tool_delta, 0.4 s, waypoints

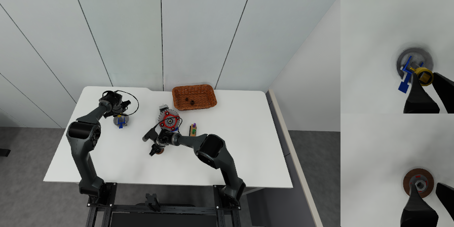R -53 964 371, -20 97 17, 62 -1 78, 37. L -294 891 547, -16 97 19, 78 1 63, 28. Camera 1014, 1 85 52, 100 -2 0

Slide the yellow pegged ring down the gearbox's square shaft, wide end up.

R500499501500500500501 L499499500500501499472
